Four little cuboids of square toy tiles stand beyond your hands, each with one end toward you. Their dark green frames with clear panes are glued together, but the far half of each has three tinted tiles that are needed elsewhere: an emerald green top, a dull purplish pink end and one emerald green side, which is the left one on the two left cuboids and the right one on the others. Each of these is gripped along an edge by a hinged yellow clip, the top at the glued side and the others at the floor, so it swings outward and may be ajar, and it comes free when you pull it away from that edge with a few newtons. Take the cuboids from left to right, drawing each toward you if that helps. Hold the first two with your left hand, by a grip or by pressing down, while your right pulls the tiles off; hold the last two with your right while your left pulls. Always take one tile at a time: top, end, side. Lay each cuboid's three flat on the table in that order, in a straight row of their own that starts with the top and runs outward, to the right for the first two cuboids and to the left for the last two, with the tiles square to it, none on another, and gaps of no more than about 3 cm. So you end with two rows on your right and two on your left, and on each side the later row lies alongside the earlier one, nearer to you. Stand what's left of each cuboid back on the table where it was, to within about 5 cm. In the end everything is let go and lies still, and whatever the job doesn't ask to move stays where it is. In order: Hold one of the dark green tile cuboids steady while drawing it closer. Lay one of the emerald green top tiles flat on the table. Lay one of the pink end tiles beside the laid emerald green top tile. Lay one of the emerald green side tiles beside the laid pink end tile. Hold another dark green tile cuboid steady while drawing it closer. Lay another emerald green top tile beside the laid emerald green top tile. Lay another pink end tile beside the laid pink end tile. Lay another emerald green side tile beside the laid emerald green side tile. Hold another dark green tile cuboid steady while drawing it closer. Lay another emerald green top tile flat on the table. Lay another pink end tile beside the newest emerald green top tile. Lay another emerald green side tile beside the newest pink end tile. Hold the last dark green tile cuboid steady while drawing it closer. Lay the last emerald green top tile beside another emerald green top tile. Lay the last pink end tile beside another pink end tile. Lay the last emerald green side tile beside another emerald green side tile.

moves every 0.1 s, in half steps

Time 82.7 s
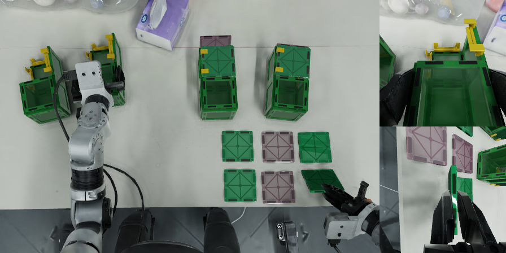C576 R571701264450563559498431572006e573643220 L447696328488549586599501513081e449685248

R511520476491504496495 L503506505
R513518476491502496495 L506504501
R510516473490502498540 L506504499500500500514
R512516472490504498540 L506504499500502500505
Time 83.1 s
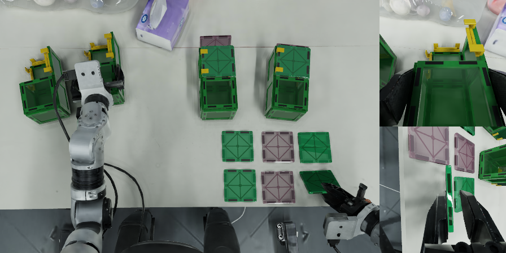C576 R571702264450563559497431572025e574643220 L447696329487547587599501514083e450685248

R510516472492504498540 L506484499
R511518470491502496533 L507468497
R511520468491502496519 L505452497
R511520470490502498508 L502448498
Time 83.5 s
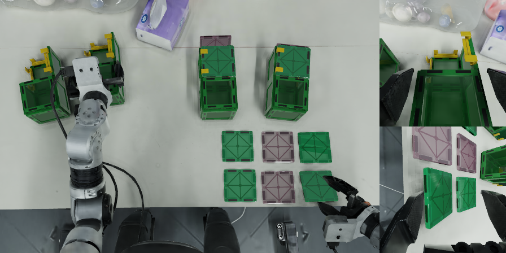C576 R571703262450563559497431572067e574644220 L447691329487547587599501514085e450684250

R511520470490504498500 L504468499
R511520470491504496500 L505488497
R518504465491502496500 L504500499
R525488458491502496500 L504498499
